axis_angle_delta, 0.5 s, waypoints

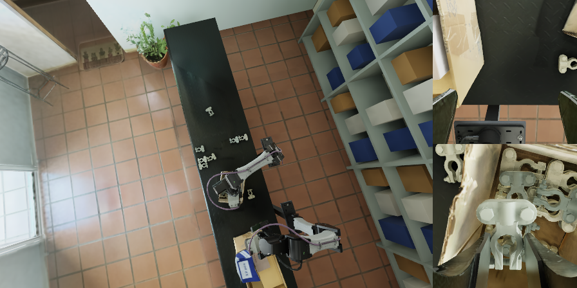R 322 -53 165, -9 55 -83, 98 -8 -16, 28. L 277 175 329, 52 1 -85, -1 -100 -1, 87. Camera 411 -145 1331, -4 -17 -98, -97 25 0

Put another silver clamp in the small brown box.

right position: 0.1 1.3 1.4; rotation: 0.73 -0.64 -0.22 1.7; gripper: 0.0
left position: 0.0 0.0 0.0
